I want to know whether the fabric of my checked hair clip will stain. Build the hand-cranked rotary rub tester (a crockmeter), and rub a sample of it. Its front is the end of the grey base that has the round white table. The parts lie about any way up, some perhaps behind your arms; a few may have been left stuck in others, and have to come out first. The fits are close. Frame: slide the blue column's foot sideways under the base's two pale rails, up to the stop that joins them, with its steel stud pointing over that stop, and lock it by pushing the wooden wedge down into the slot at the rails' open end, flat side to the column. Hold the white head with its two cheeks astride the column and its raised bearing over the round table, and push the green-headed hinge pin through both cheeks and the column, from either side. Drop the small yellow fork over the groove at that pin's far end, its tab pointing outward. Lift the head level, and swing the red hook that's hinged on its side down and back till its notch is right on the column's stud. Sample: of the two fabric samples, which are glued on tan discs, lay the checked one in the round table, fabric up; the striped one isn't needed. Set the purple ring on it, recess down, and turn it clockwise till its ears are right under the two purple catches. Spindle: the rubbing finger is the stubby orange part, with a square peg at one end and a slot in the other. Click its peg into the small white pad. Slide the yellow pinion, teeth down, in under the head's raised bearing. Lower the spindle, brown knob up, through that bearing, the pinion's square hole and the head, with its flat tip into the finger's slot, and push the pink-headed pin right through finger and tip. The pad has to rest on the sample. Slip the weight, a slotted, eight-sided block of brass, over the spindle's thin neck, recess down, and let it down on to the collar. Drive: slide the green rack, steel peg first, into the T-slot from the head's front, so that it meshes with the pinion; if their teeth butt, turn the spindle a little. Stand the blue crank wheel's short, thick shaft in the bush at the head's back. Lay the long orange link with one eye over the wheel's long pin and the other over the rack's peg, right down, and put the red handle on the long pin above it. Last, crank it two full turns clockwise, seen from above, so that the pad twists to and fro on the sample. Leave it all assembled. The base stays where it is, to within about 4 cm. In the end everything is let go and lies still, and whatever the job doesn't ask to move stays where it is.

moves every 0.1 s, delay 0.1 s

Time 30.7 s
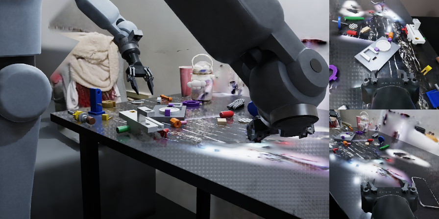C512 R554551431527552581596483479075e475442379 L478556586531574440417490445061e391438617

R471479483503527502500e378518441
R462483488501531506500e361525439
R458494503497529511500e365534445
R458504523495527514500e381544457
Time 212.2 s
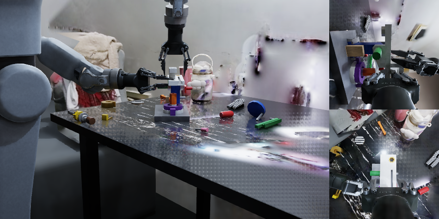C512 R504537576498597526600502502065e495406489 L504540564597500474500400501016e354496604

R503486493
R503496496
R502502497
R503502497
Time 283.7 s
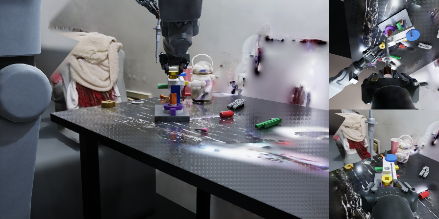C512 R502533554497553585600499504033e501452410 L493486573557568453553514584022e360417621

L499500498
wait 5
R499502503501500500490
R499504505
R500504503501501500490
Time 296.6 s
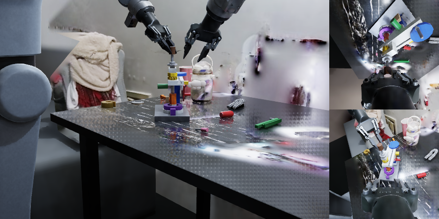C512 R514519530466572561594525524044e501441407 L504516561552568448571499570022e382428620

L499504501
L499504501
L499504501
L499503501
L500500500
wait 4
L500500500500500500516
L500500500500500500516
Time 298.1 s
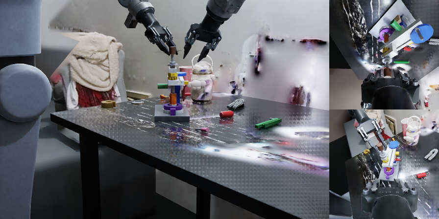C512 R514519530466572561594525524044e501441408 L504517562552568449571499571037e381428620

L502497498
R504510496497495495495 L494486506
R507521492494491490495 L486476513
R505516496496494493495 L489478512
R505517495496494493495 L491491509495497499500
R509524491494490490500 L488500512490494499500
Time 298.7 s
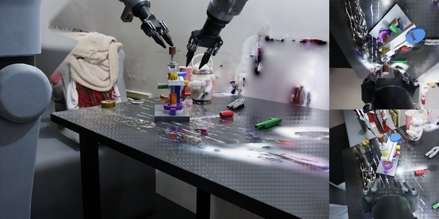C512 R517527526469580552594516532039e503440411 L499511567553567448570501572037e374428621

R508527490493488490500 L489508517487491499500
R509527491493489490500 L492512514486491499500
R509527490493489490500 L494515514485490499500
R508527490493488490500 L495514516484490499500
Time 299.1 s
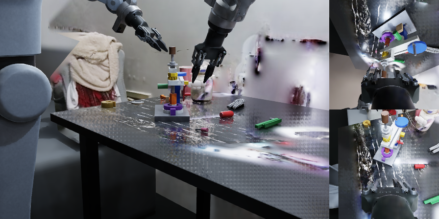C512 R520537522474588539589507545037e505439416 L495516573560558444561513578037e367434623

R509528490493487491500 L495514516484491499500
R508528490492487492500 L496513517484491499500
R509528490491488492500 L496513518484492500500
R508529490491487492500 L496513518484492500500
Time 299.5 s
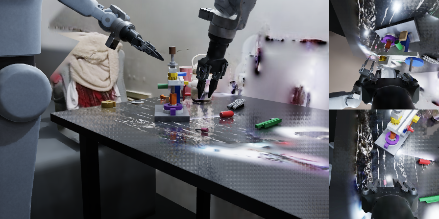C512 R524549518480595525580501560037e508439423 L492523579567544440550533580037e363443624

R505528493493490494500 L498510518486493499500e494523499
R502525495496493497500 L498508514489495499500e496520498
R501521496497495498500 L501504511492496499500
R502517497497497498500 L501501509494497498500
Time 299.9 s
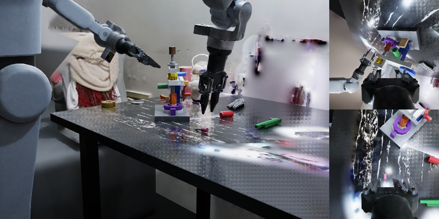C512 R527560514486598514571501570037e510440431 L490529585572533439542549576037e361451623

R500510500 L502498505496498498500
R500504500 L501500505496498499500
L502499505494498499500
L501502506494498499500
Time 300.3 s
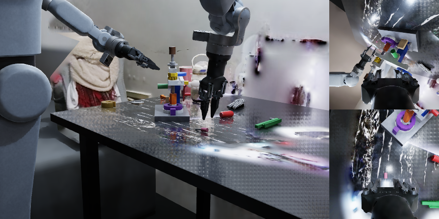C512 R527562514486598512570501571037e510441433 L489531587573529438541554574037e361454623

L501501507495498499500
L501500507496498499500
L501500506495498499500
L502499504496499498500
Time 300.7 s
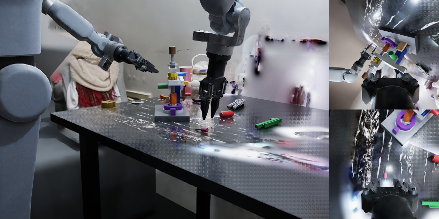C512 R527562514486598512570501571037e510441433 L488533589575525438539560570037e362457623

L502498503
L504494502
L504493501
L503494501
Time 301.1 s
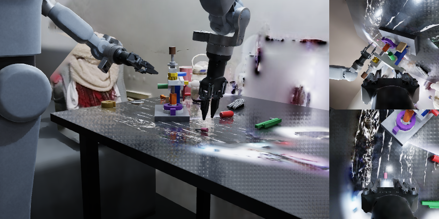C512 R527562514486598512570501571037e510441433 L488534589575524438539561570037e362458622

L503494501
L503494501
L503494501
L503494501
L502496500
L502497500
L501498500
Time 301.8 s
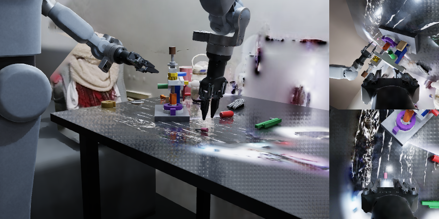C512 R527562514486598512570501571037e510442433 L489533590575523438539560570037e362458622

hold
R499508500500499500500
R498515500
R497515499499499501500
R498512499
R499509501
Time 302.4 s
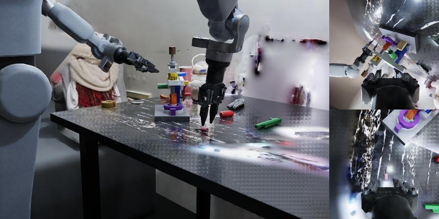C512 R526567514486598512569502572037e511444435 L489533590575523438539560570037e362458622

R499509500
R499507501
R499505500
R499505501
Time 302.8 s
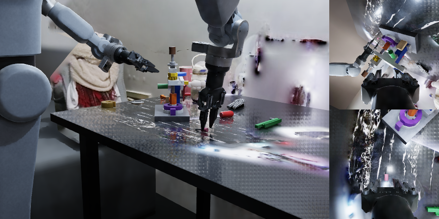C512 R526570514486598511569502573037e511445436 L489533590575523438539560570037e362458622

R499506501
R498506501
R499503500500500500463
R499500500500500500463
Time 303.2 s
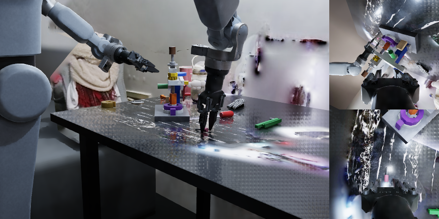C512 R526572515486598511569502573031e511446437 L489533590575522438539560570037e362458622

R499499500500501500475
R500499500500501500489
R500499500500500500489
R500499500500500500489
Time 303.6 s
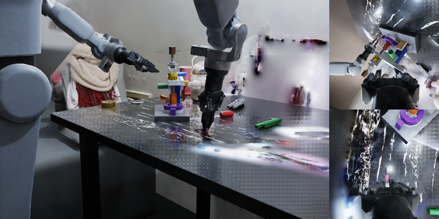C512 R525572515486598511569502572011e511446437 L489533590575522438539560570037e362458622

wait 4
R499485500500503501490
R498471500500506501490
R498478503501512499490
R495492504502517499490
R490500502502519501490
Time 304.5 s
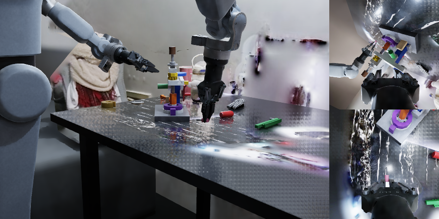C512 R525565515488598513578501562011e510443433 L489533590575522438539560570037e362458622

R490501503502519501490
R489500505502519501490
R488499506502519501490
R488499507502518501490
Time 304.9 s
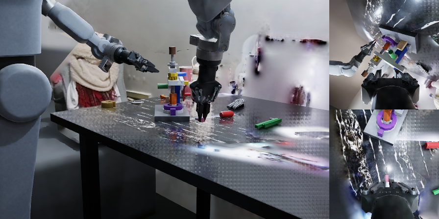C512 R522565517493598519594500534011e509445428 L489533590575522438539560570037e362458622

R488499508502518501490e502485505
R488499508502518502490
R491498506502517501490
R490498508503518501490
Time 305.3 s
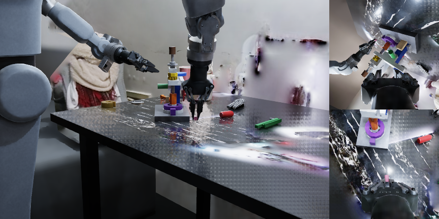C512 R518565521497597525600502506011e509442428 L489533590575522438539560570037e362458622

R488498508503518501490e500495502
R488497509503518502490e500498501
R488497511503518502490
R486497513504518503490
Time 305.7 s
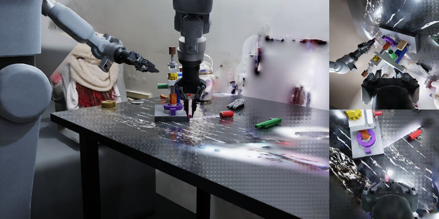C512 R514564525502596529598504481011e509441428 L489533590575522438539560570037e362458622

R484497513504518504490
R485496514504518503490e502497507
R485496515505517503490e503495509
R485496515505516503490
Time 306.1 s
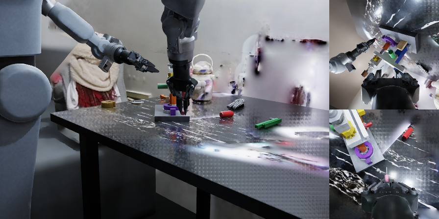C512 R509562530506594534589510455011e509443428 L489533590575522438539560570037e362458622

R486496515505518504490
R483495516505517504490
R482495517505517504490
R481495518506517505490
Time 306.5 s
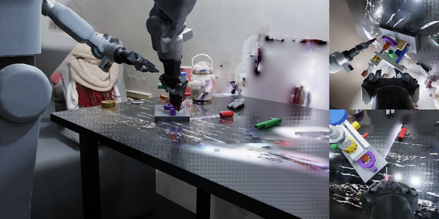C512 R505560537512592538573518434011e510445431 L489533590575522438539560570037e362458622

R481495519506517505490
R482494519506517505490
R481494521507516505490
R481494521507517506490e499522509
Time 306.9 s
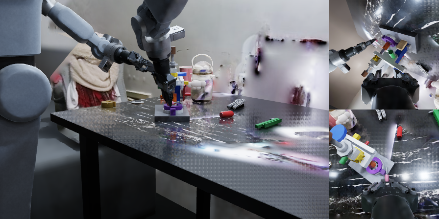C512 R498557545518588544550530419011e510451435 L489533590575522438539560570037e362458622

R480494520506517506490e498524511
R479493522507516506490
R479493523507515506490
R486496514504509504490
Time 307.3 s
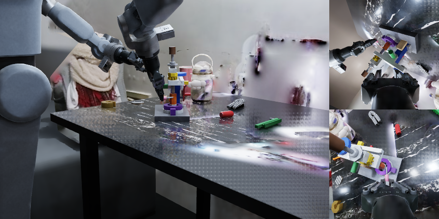C512 R492554554522585547525542413011e510459440 L489533590575522438539560570037e362458622

R488496512504507503490
R490496512504509504490
R486497513504508504490
R490497511503507503490e495519506
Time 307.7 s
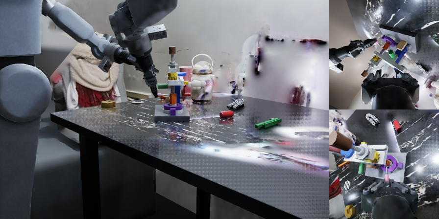C512 R489553558524584549515547413011e509463443 L489533590575522438539560570037e362458622

R492499506501503502490e495517502
R498501506502502502490
R502503506502503501490
R504505505501504501490
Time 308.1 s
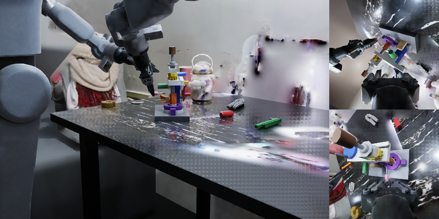C512 R487552561525583550509550414011e508468445 L489533590575522438539560570037e362458622

R503505505501503501490
R504504505501503502490e495514498
R503504505501503502490e494516497
R502503503
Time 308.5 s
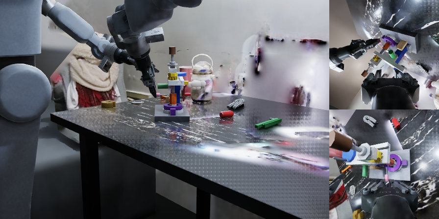C512 R489554563526583550504551414011e506471445 L489533590575522438539560570037e362458622

hold
hold
hold
R502502498500502498490
R504503496500504496490
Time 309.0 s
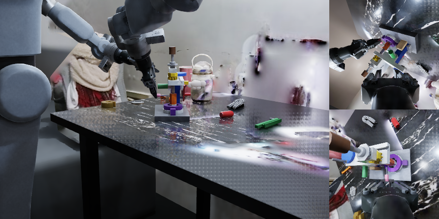C512 R489554563527582550503551414011e506473445 L489533590575522438539560570037e362458622

R499503497
R497501499e498505498
Re498505497
hold
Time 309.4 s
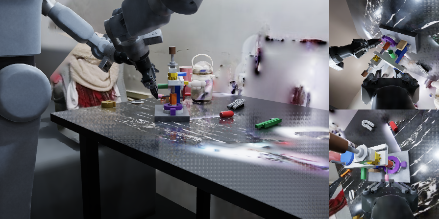C512 R490555563530582549502551414011e505474446 L489533590575522438539560570037e362458622

hold
R501500499
R503500499
R504500500
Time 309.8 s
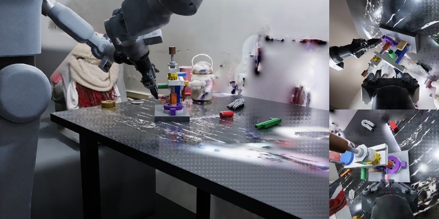C512 R490555562530582549502551414011e505475445 L489533590575522438539560570037e362458622

R505501500e496508493
R507500500e495509492
R507501499
R507500500
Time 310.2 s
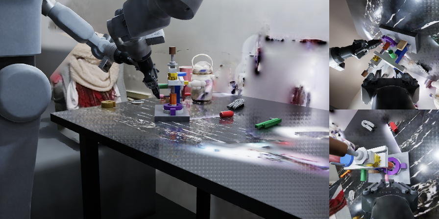C512 R492555563530582549502551414011e504477443 L489533590575522438539560570037e362458622

R508500500
R509500500
R508500500e497505493
R509500500e496506493
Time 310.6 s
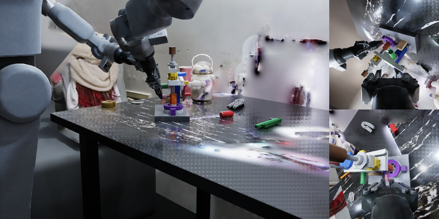C512 R494555563530582549502551414011e504477442 L489533590575522438539560570037e362458622

R508500500
R508500499
R505500500
R504500500
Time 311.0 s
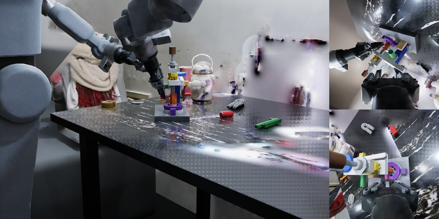C512 R496555563530582549502551414011e503478441 L489533590575522438539560570037e362458622

R502500500
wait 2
R501500500500500500514
R501500500500500500512
R501500500500500500510
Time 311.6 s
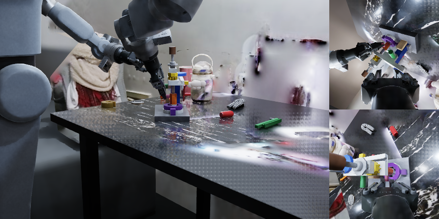C512 R497555563530582549502551414020e503478441 L489533590575522438539560570037e362458622

hold
hold
hold
hold
R496489494 L487506505506499503540
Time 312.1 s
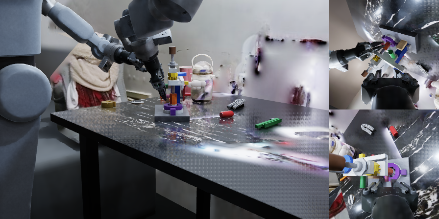C512 R497555563530582549502551414022e503478440 L489533590575522438539560570037e361457622

R492478487501499501500 L474512510512499505540
R490476489 L474510508511500504530
R485482494506498502500 L475511504510501505511
R477485498511497505500e489509471 L471513506513501506500
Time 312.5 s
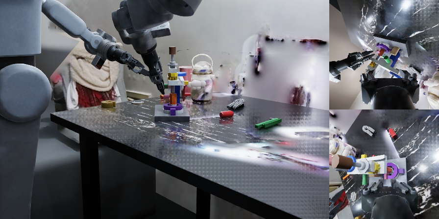C512 R494548559529581552503553415022e503476435 L480537594574536443535551578076e354452623

R478492495509497505500e488511472 L474511507511500505500
R478493496509496505500 L474510505510501505500
R476490499511496505500 L470513507512502506500
R480493497509497505500 L475510508510501505500
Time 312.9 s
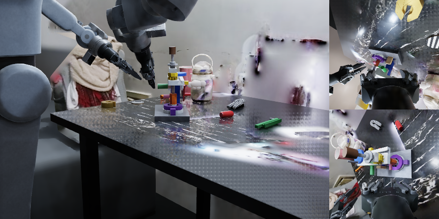C512 R485542559520572567502567426022e499478424 L467542599570553452532537587077e343446623

R478493497509496505500 L475510506510502505500
R477491498511496506500 L471513507513502506500e476496495
R479494496509496506500 L474511507511501505500e478498495
R479494496508496505500 L476509505509502505500
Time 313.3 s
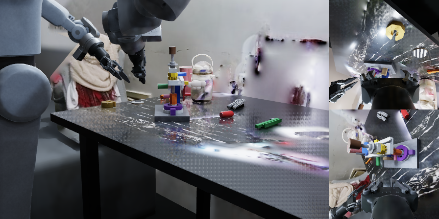C512 R478539559512564576501577436022e496478416 L457547603565564459531526591077e335444622

R477491498510496506500 L472512509512503506500
R479493497508496505500 L475511508510502506500
R480494496508496505500 L475511505510502506500
R477491498511496506500e488503484 L472512509512503507500
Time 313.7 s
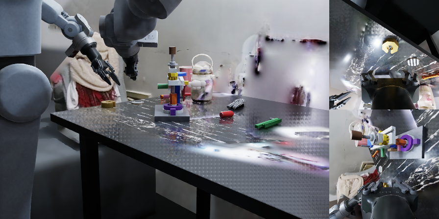C512 R469534559501551586499586449022e492477409 L446552607557576470533512594077e328442619

R480494497508497506500e489504487 L474511507509503506500
R481495497508496506500 L482513504508503505500
R481492499509496505500 L484518504508502505500
R484497497506497505500 L486517502506502505500
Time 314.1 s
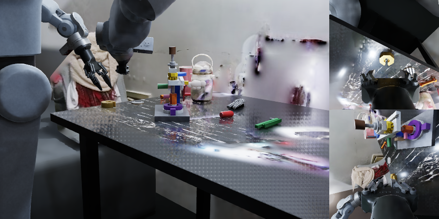C512 R461531558493540592495591460022e489478405 L438557610551583478535503594077e325441618

R488498498504497503500 L490512501504501504500
R490499498504498503500 L496506500
R489498498504498503500 L498503498
R490499498503498503500 L498502499
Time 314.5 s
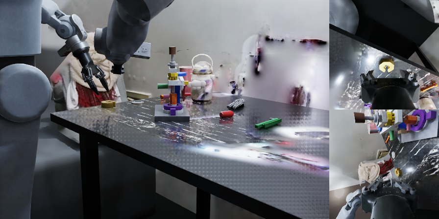C512 R456529558488532594492594467022e488478403 L435560611547586482536500593077e325441618

R492499498503498502500 L498502499
R492500498503498502500
R492500498503498502500
R492499499503499502500
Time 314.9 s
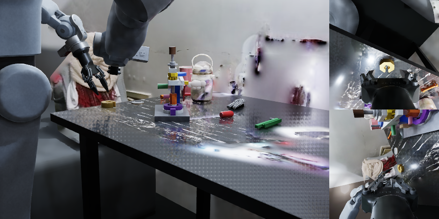C512 R453527558484526595489595472022e487479403 L435560611547586482536500593077e325441618

R494500499
R495501500
R497500500
R498500500
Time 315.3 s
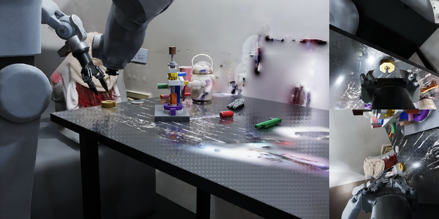C512 R452527558484525596488596473022e487479403 L435560611547586482536500593077e326441618

R498500500
R498500500
R498500500
R498500500
hold
L505509499
L509515497
L508514498
L506512500
L505510500
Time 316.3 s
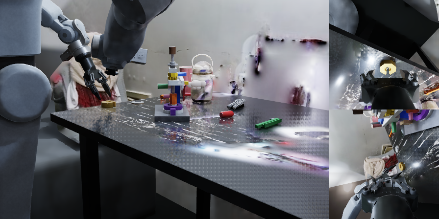C512 R451527558484525596488596473022e487479403 L438565609547586481537500593077e330442620

L504509500
L504507501
L504506501
L504505501
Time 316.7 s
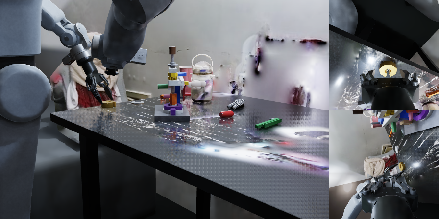C512 R451527558484525596488596473022e487479403 L439569609547586481537500593077e334444621

L504505500
L504506500
L503503501
L501501502500500499460
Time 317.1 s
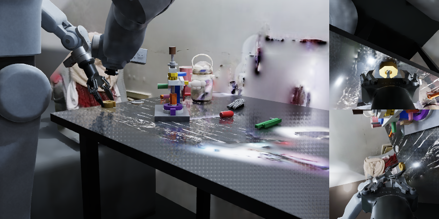C512 R451527558484525596488596473022e487479403 L441571608547587481537500593077e336445622

L501499502500500499460
L500500502500499500460
L500500502500499500460
L500500502500500500460
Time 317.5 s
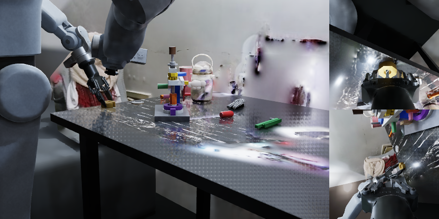C512 R451527558484525596488596473022e487479403 L441571608547586481537500593054e337445622

L500500502500500500460
L500500502
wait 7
R509505511505499503540 L500487501499499499490
R518510522510499506540 L501475500498498498490
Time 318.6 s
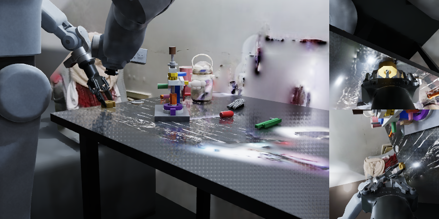C512 R451527558483523596487596475027e487480404 L440571608547586481537500593054e336445622

R523515521508501505536 L506471497498498497490
R523515521507502505517 L513477490494497494490
R523514525509501506506 L515482488491494491490
R522514522508501505500 L511488491492494492490
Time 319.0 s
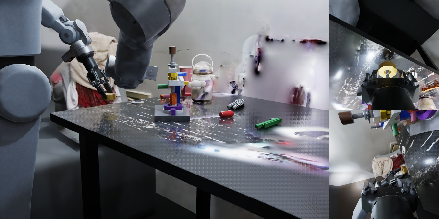C512 R458530567481507598479597489067e486489411 L442563608552583479531504595054e331443620

R523515522508501505500 L511488492491494492490
R524513525510500506500e490528530 L514485490490494491490
R522514523508500505500e490525528 L511488494492495492490
R516510511503501503500 L512486492489494491490
